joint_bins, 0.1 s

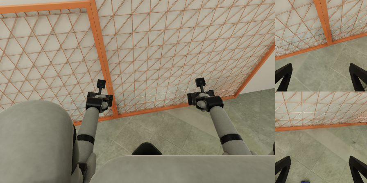R joints 5 14 1 -97 0 40 1, 594 -290 710, 74 -15 -65, 0 -97 22, 89. L joints 5 13 1 -97 -1 41 -1, 590 283 701, 73 13 -68, -1 -98 -20, 89. Torso joints 600. Base. Camera 65 60 1322, 68 1 -73, 0 -100 -1

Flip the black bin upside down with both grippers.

128 130 127 128 128 126 123 253 128 131 128 128 128 124 123 252 128 128 128 128
